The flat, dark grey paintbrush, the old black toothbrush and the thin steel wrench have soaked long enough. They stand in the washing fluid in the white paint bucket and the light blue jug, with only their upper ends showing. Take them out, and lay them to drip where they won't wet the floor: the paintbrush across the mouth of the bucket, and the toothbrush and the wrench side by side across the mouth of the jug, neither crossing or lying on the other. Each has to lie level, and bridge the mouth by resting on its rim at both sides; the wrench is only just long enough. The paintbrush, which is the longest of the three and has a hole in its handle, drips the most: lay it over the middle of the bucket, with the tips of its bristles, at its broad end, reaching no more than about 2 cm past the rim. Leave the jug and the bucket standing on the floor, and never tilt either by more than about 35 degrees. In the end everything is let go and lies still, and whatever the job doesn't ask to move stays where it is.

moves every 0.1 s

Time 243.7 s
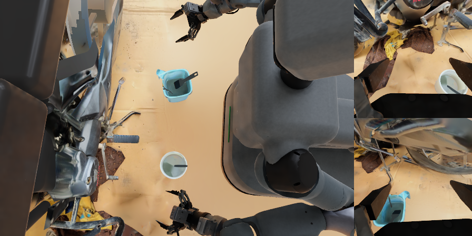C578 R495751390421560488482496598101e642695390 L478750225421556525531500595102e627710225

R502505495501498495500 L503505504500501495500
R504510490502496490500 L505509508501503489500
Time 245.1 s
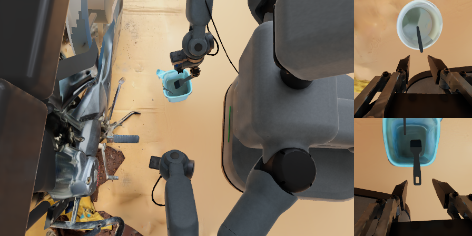C578 R520788363507599514474489596046e519656428 L501788259509600501514498599032e502657187

R499513498503501494500 L504523510493493485500
R496505500 L499519505496496488500
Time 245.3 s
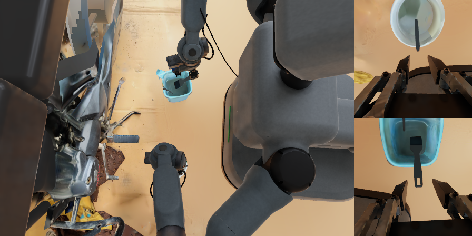C578 R519790363510598515474488596046e515657425 L503793261520598497510500599032e495660194

L500511500498497493500e493513507
L496505500e501508499
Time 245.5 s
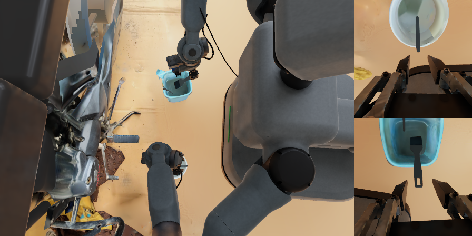C578 R519790363510598515474488596046e515657425 L502795261524597497508501600032e494662195

hold
hold
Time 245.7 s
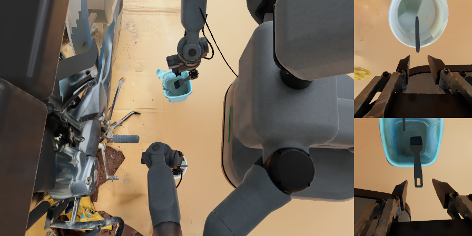C578 R519790363510598515474488596046e515657425 L502795261524597497508501600032e494662195

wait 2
R500509501499502500500 L502509500500500501500
R500518502499503500500 L504517500500500503500
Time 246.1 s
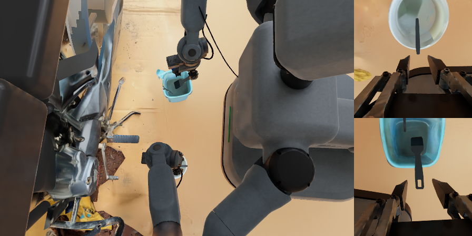C578 R519793363510599514476489596046e515659425 L502797261522598497508501600032e494664195

R501523504499504499500 L507521499
R502524504499503499500 L509521499500499501500
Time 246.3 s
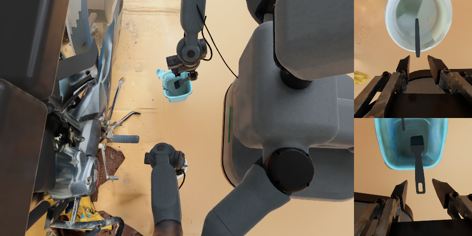C578 R519797363511599512478490597046e514661425 L503801261520598497508501600032e493666196

R501522504e489508491 L506520499
R502520503e487506488 L507518499
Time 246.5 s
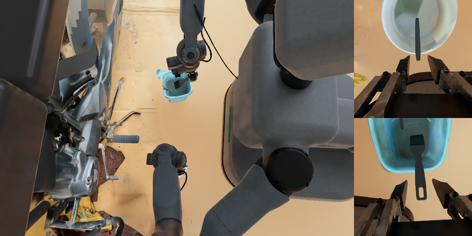C578 R519801363511599512479491597046e513663424 L504805261520598497507501600032e493669197

R501514503 L504514498
R502510503 L503509498e493498508
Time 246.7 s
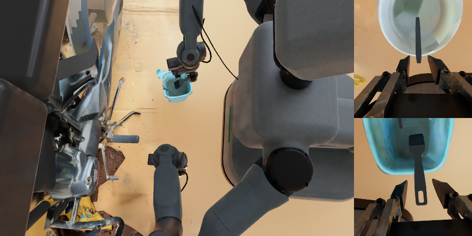C578 R520804364511599512479490597046e511664422 L505807261520598497507501600032e492670198

R501505501500501500460 L501505499500500500468e493494508
R501502500500501500460e491495492 L499502498500500501468
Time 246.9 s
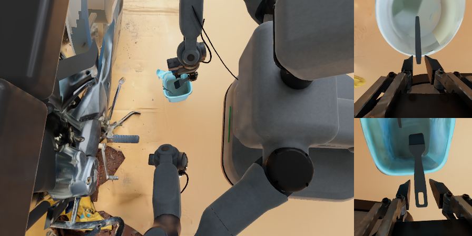C578 R520805364511599512480491597028e510664422 L506808261520598497508501600015e491669199

R500501500500500500465e491494492 L499500499500500501479
R499500501501499500481 L500500500500500500491
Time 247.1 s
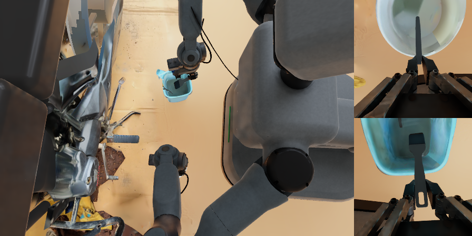C578 R520805364511599512480491597020e509663421 L505808261520598497507501600010e491669199

R500500501501500500481 L499500500500500500491
R500500501500500500481 L500500500500500500491
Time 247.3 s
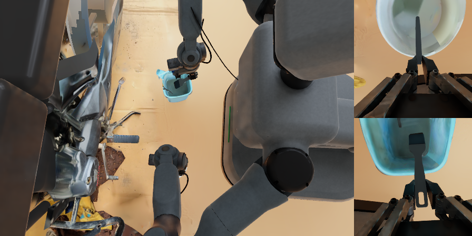C578 R520805364511599512479490597020e509663420 L505808261520598497508501600010e491669199

hold
hold
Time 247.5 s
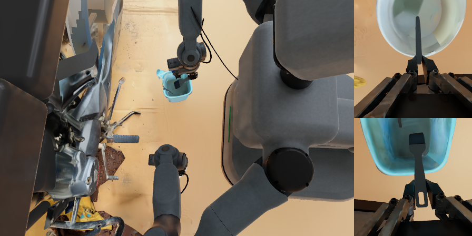C578 R520805364511599512479490597020e509663420 L505808261520598497508501600010e491669199

hold
hold
R505487500500498501490 L502487499
